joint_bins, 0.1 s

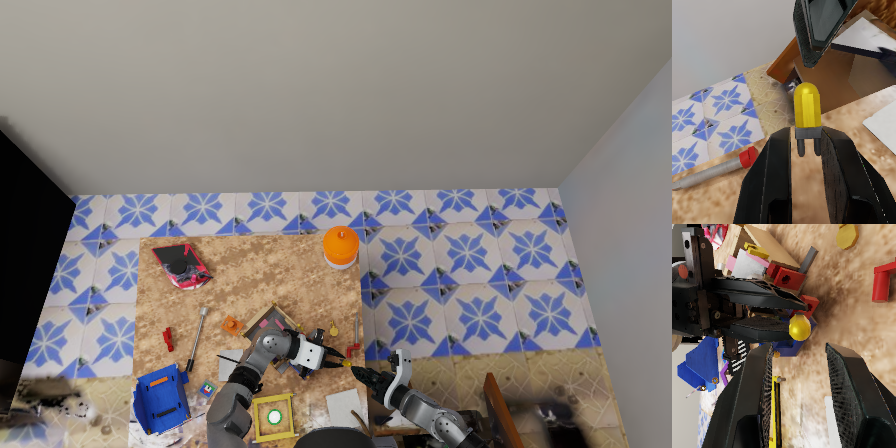R joints -4 -53 29 -25 107 18 -11, 231 -57 97, 55 69 -47, 3 -58 -81, 24. L joints -49 27 -48 48 -19 -36 -69, 253 -19 76, -19 -89 -41, -92 30 -23, 12. Camera 73 13 1146, 44 -3 -90, -3 -100 2

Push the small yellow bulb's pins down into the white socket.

127 134 126 130 126 132 126 76 128 128 128 128 128 128 128 0
